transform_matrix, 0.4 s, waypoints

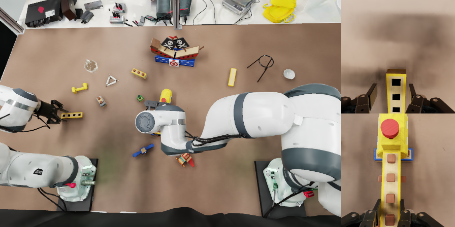R 248 95 81, 27 -4 -96, -16 -99 0, 31. L 299 674 22, 0 -26 -97, 100 7 -2, 55. Camera 10 0 946, 31 4 -95, 1 -100 -4
right matrix: 0.951 -0.155 0.266 0.248 -0.149 -0.988 -0.045 0.095 0.270 0.003 -0.963 0.081; gripper: 0.031
left matrix: -0.074 0.997 0.002 0.299 0.963 0.072 -0.261 0.674 -0.261 -0.017 -0.965 0.022; gripper: 0.055

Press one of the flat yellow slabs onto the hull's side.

right gripper: 0.000
left matrix: -0.058 0.998 0.018 0.305 0.964 0.060 -0.259 0.676 -0.260 0.002 -0.966 0.018; gripper: 0.013
